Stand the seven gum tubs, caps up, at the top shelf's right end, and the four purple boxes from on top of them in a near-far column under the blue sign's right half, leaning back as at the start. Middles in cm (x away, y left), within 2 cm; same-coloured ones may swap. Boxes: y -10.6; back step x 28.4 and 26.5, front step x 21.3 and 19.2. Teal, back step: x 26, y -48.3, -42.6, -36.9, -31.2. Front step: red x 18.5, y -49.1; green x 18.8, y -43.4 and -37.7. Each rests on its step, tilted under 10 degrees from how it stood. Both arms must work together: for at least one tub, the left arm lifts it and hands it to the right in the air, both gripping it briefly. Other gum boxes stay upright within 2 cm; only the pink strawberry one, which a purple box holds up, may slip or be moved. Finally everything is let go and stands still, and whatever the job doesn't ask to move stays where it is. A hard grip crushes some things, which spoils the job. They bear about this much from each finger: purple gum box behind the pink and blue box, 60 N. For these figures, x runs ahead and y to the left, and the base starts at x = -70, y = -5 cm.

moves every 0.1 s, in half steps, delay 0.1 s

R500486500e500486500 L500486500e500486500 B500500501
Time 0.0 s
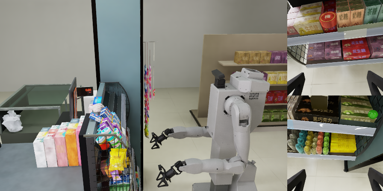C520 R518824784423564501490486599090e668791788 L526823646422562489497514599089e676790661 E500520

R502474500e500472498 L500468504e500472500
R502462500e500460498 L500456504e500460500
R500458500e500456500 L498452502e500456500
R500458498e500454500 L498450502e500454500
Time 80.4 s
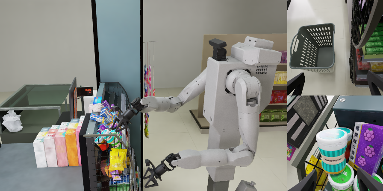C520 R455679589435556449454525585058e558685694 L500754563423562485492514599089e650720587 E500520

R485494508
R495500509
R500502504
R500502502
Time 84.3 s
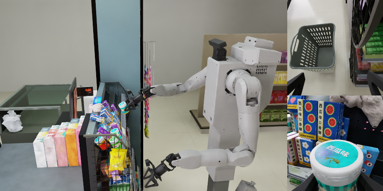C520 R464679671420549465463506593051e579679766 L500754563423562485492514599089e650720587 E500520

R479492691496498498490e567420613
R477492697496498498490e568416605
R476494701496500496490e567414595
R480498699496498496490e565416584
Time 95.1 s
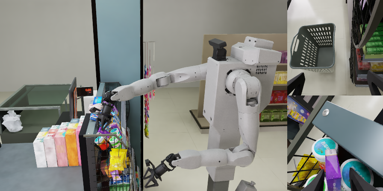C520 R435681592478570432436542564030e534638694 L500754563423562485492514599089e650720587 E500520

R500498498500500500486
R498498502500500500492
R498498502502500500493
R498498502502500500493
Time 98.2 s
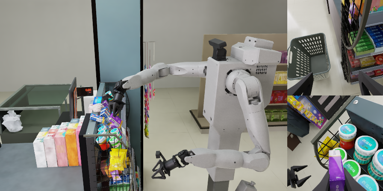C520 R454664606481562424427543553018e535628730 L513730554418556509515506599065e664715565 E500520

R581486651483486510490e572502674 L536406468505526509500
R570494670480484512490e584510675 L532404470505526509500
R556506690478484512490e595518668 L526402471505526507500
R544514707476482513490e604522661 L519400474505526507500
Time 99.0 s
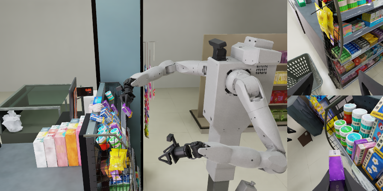C520 R469665649490543410415544530017e555632770 L523692544423544545550499586065e668699535 E500520

R519528710478484512490e590516585 L503394476505526509500
R511530697482488512490e575514565 L503396476505524509500
R497528659487494507490 L501410476503520508500
R493518622489496505490 L498426480503516506500
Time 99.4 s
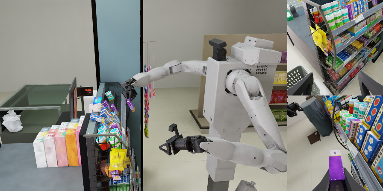C520 R473670686499530405409540514017e569636784 L525672540430537561565498576065e663691524 E500520

R491510598491494505490 L499450488502512504500
R485512597493494505490 L499466492502508504500
R479514594494496503490 L498482496
R480514584496498504490e497520492 L500492498
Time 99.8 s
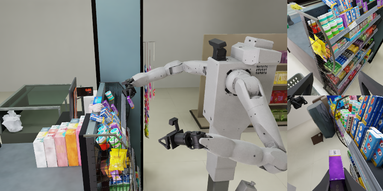C520 R471672707502524403408538507017e573637786 L524663537434534567571499571065e659687519 E500520

R486510553e495518491 L500494500
R493512529496500500490 L500496502
R499504510 L500496502
R498494498 L500494502
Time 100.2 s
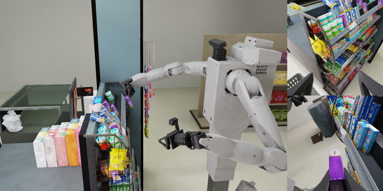C520 R469676718503523403407537506017e573640785 L524663537434534567571499571065e659687519 E500520

R498492498 L500494500
R498492498 L500496500
R498492498
R498492498
R498492498
R500494498
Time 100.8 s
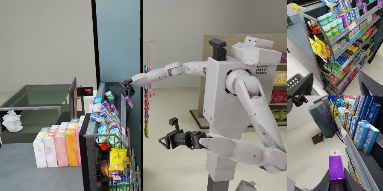C520 R469676718503522403407537506017e572640785 L524663537434534567571499571065e659687519 E500520

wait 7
B505498500
B510497500
B514496500
B517496500
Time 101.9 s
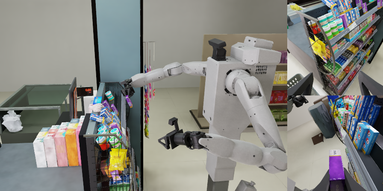C520 R468675718503522403407537506017e571640785 L523663538434534567571499570065e657687519 E500520

B518495500
B519495500
B519495500
B519495500
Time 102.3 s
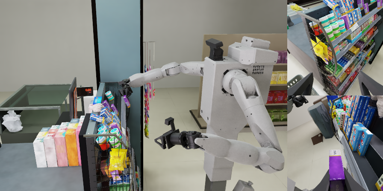C520 R464675718503522403407537506017e567640785 L519663538434534567571499570065e654687520 E500520

B519495500
B519495500
B519495500
B518495500
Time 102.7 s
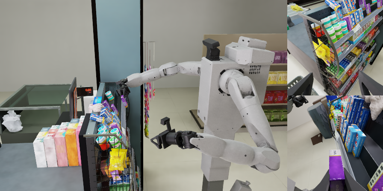C520 R458675719503522403407537506017e562640786 L514663538434534567571499570065e648687520 E500520

B518495500
B518495500
B518496500
B514497500
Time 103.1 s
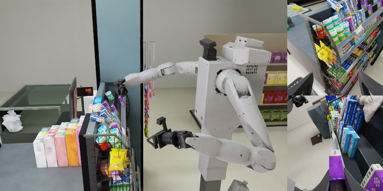C520 R454675719503522403407537506017e558640786 L509663539434534567571499570065e644687521 E500520

B510497500
B505498500
hold
hold
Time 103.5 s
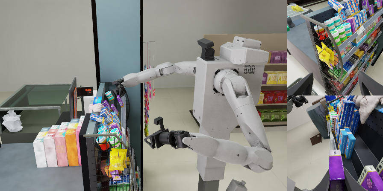C520 R451675720503522402407537506017e554640786 L506663539434534567571499570065e641687521 E500520

hold
R492508501500498502490
R486516500
R472534497502500504490
R469548490502498504490
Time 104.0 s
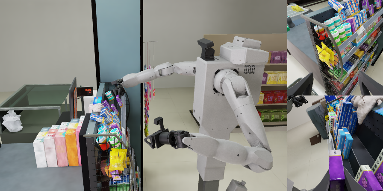C520 R448676720502521402406535505017e552641784 L506663539434534567571499570065e640687521 E500520

R477548491
R489542489
R503536494
R506530501
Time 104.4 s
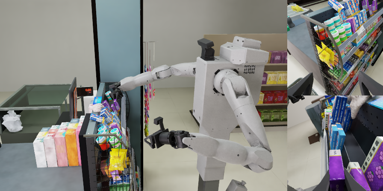C520 R444684719503522402406533504017e548645779 L506663539434534567571499570065e640687521 E500520

R510526503
R508524503
R506514501
R502506500
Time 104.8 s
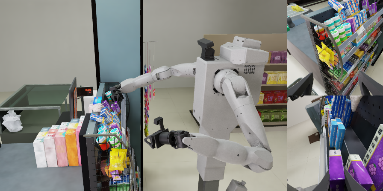C520 R446689719503522402406533504017e548646778 L506663539434534567571499570065e640687521 E500520

hold
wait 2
R502504502
R504506502
R504502500
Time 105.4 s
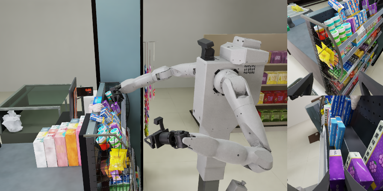C520 R446690719503522402406533504017e548647778 L506663539434534567571499570065e640687521 E500520

hold
R502500500500500502514
R500500500500500502514
R502500500500500500512
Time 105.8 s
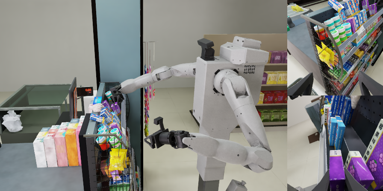C520 R446690719503522402406533504023e548647778 L506663539434534567571499570065e640687521 E500520

hold
hold
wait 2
R500500500500500500505
R500498500500500500505
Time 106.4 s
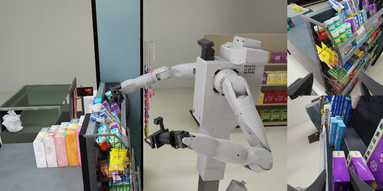C520 R446690719503522402406533504030e548647778 L506663539434534567571499570065e640687521 E500520

hold
hold
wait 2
R500498500500500500505
R500498500500500500505
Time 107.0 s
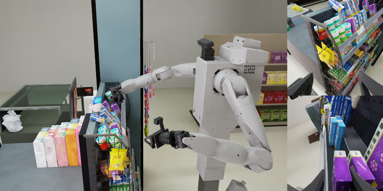C520 R446690719503522402406533504035e548647778 L506663539434534567571499570065e640687521 E500520

hold
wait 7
R496492500
R492486499
R486478498
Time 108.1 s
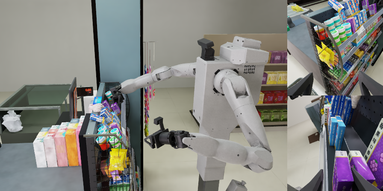C520 R446690719503522402406533504039e548647778 L506663539434534567571499570065e640687521 E500520

R484474500
R480472498
R481472494
R483464494
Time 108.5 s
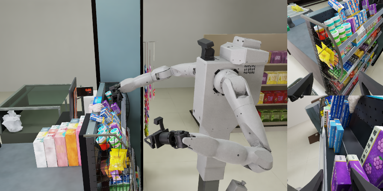C520 R444688720503522402406534505039e547646778 L506663539434534567571499570065e640687521 E500520

R484452496
R505450505
R524454515
R549460530
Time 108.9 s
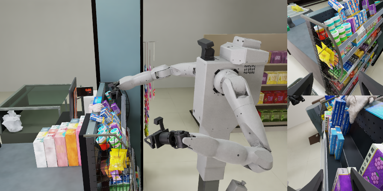C520 R444680718504521402406533503039e547643779 L506663539434534567571499571065e641687521 E500520

R557462543
R548468538
R529478526
R513490510
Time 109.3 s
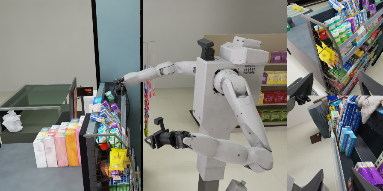C520 R452674724504522402406533504039e555639788 L507663539434534567571499571065e641687521 E500520

R506494497
R500496496
R500496496
R498496498
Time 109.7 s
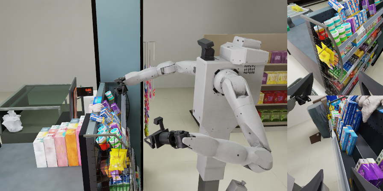C520 R454673726503522403406533505039e558638790 L506663539434534567571499570065e641687521 E500520

R498496498
R500496498
R500496498
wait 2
B496500500
B492501501
B487502501
B484503500
B482504500
B482504500
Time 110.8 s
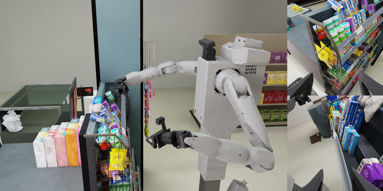C520 R456673726503522402406533505039e560638790 L508663539434534567571499570065e643687521 E500520

B481505500
B481505500
B481505500
B481505500
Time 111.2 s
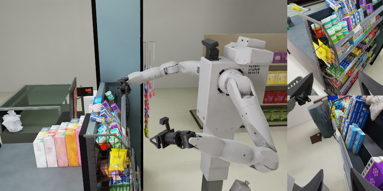C520 R461673725503522402406533505039e565638789 L513663539434534567571499570065e647687521 E500520

B481505500
B482505500
B482505500
B482505500
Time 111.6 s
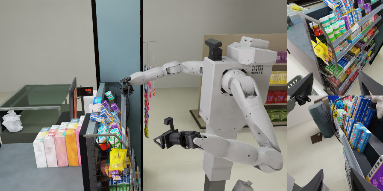C520 R466673725503522402406533505039e570638789 L519663538434534567571499570065e653687520 E500520

B482505500
B486504500
B491503500
B495502500
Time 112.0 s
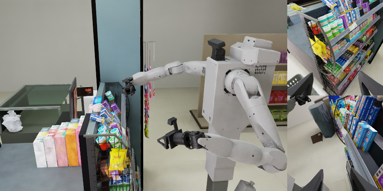C520 R471673724503522402406533505039e574638788 L523663538434534567571499570065e657687520 E500520

hold
hold
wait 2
Re500514496
Re505530493
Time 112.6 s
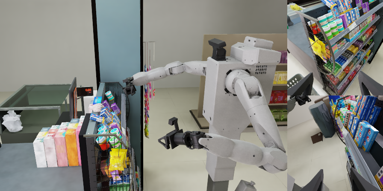C520 R471672724503522402406533505039e575639788 L524663538434534567571499570065e658687520 E500520

R504508498e505542491
R508518499e508548487
R506516499e508554485
R502504502e506558481
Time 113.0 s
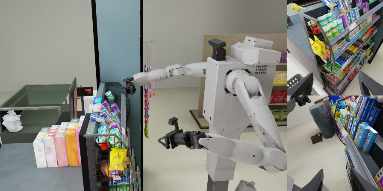C520 R471672724503522402406533505039e576645787 L524663538434534567571499570065e658687520 E500520

R502502504e509562477
R503506506e509570473
R503508508e508578465
R501504508e505584454
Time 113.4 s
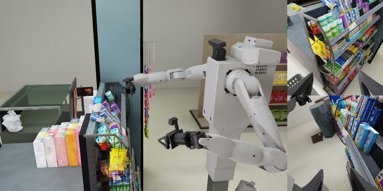C520 R471673723504522402406533504039e577654783 L524663538434534567571499570065e658687520 E500520

R499496510e504588446
R498496514e502584446
R500500514e503566456
R503512508
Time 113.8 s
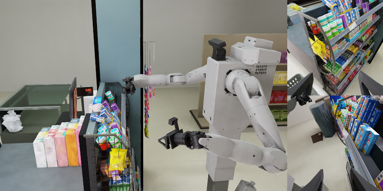C520 R471671723504522402405532504039e577663778 L524663538434534567571499570065e658687520 E500520

R503506510
R498490518
R495484524
R496482518
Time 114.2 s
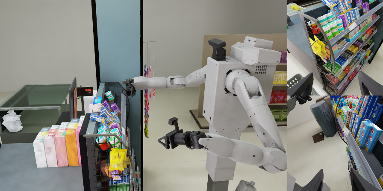C520 R472675722505522403406534503039e577668775 L524663538434534567571499571065e658687520 E500520

R496486514
R497490506
R498494504
R498492504
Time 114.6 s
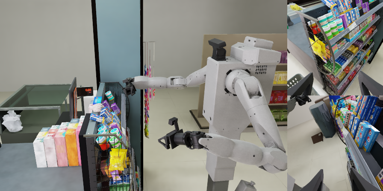C520 R471673723503522402406533504039e578668775 L524663538434534567571499571065e658687520 E500520

R500494504
R500496502
hold
hold
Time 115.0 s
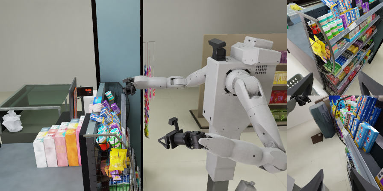C520 R471673724503521402406533504039e578669775 L524663538434534567571499571065e658687520 E500520

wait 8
R498498496502502500521
R497498490502506500521
R497500475506516503511
R498504464508522503500e539502527
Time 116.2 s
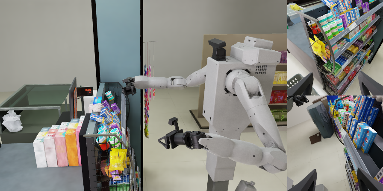C520 R470673722499523403406532509059e579669775 L524663538434534567571499571065e658687520 E500520

R504508450512528501500e551506530
R502510448516536502500
R505508438514536504500
R506514432514536504500
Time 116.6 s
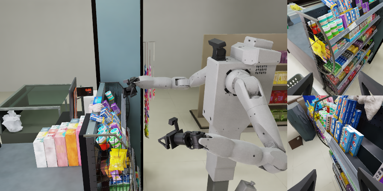C520 R468673713474531409410527535059e587672779 L524663538434534567571499571065e658687520 E500520

R506514432514536504500
R507514424512534503500
R507512422512534503500
R503510422512536503500
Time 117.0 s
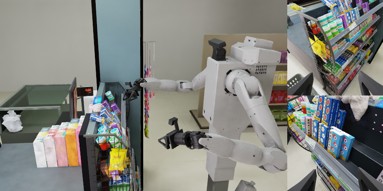C520 R466676702448540424424518562059e594681776 L524663538434534567571499571065e658687520 E500520

R503504420512536503500e502548448
R501504420512536503500e493544443
R504502416512534503500
R499490409509532507500
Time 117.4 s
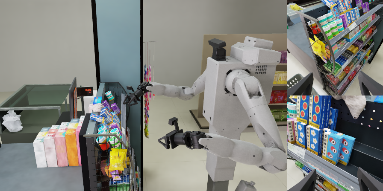C520 R466679691432546443441511580059e595690767 L524663538434534567571499571065e658687520 E500520

R500492395505528505500
R503498390506526503500
R503496369506526501500e456526396
R504492349506524501500e447516387
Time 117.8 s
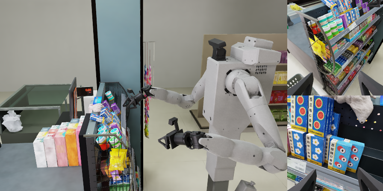C520 R465680675419547464460502592059e591701746 L524663538434534567571499570065e658687520 E500520

R506484328502516500500e444512373
R504480327500512502500e450512357
R506486326498508500500e459508352
R508492324498508498500e467502347
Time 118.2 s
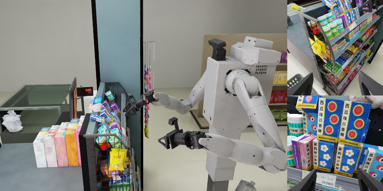C520 R466680652416548475470498596059e584704728 L524663538434534567571499570065e658687520 E500520

R507492322498508498500e474496340
R507488320498508498500e481488335
R502490329498508498500e485480339
R499492335498508496500e488474346
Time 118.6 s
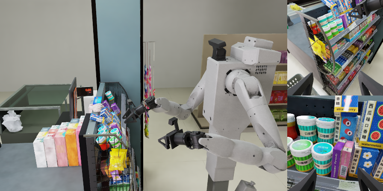C520 R467681623416550480476499597059e580704702 L524663538434534567571499570065e658687520 E500520

R480494361499510494500e482462361
R461494387499512494500e474452376
R434496424499516494500e461442401
R417496456501518494500
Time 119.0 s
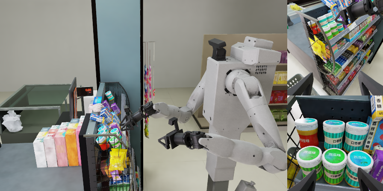C520 R462682601416553485483500598059e576698681 L524663538434534567571499570065e658687520 E500520

R417500482500514496500
R426510495500510498500
R450512494
R468514498
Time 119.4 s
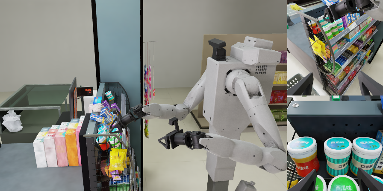C520 R447684598417555493491500600059e568689671 L524663538434534567571499571065e658687520 E500520

R486504496
R496496496
R498492496
R500492496
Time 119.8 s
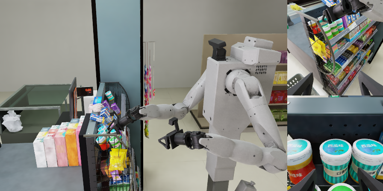C520 R444687598417556493492500600059e567687671 L524663538434534567571499571065e658687520 E500520

R500494498
R500496498
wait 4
R491502493
R484504484
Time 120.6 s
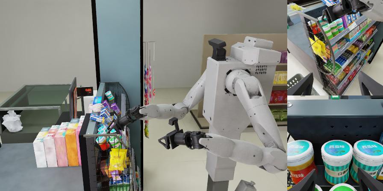C520 R444686597417555493492500600059e566686670 L524663538434534567571499571065e658687520 E500520

R474510485502498500500
R467514490
R466516500
R471514505
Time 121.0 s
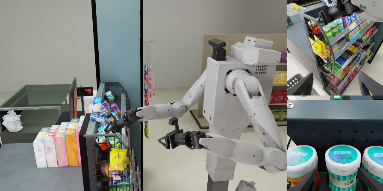C520 R439689595417555493491499600059e563683668 L524663538434534567571499571065e658687520 E500520

R477510503
R482510502e481480508
R490504501500500500483e485484510
R493498505500500500483
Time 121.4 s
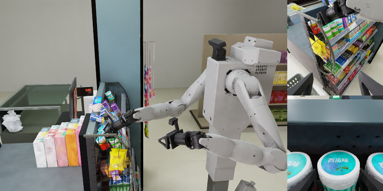C520 R435691594417555493491499600055e561680668 L524663538434534567571499571065e658687520 E500520

R493500511500502500491
R495500511500502500495
R495492509500502502495
R493484507499502506495
